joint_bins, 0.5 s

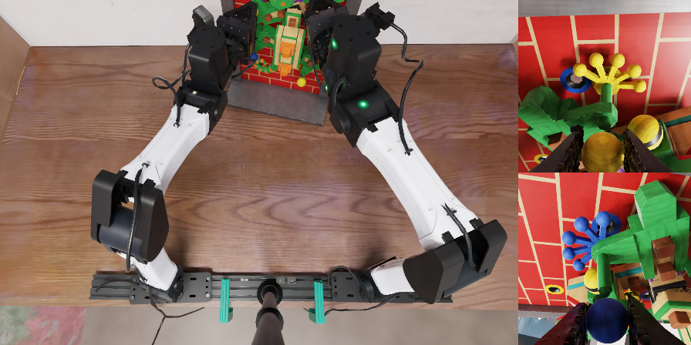R joints 24 91 87 1 14 81, 488 -83 421, 99 15 -7, -4 -19 -98, 23. L joints -21 104 83 21 5 -89, 542 41 354, 91 -41 0, -2 -3 100, 23. Camera 0 21 873, 34 1 -94, 0 -100 -1

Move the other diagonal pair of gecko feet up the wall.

129 128 127 129 131 128 33 128 132 132 126 126 129 34
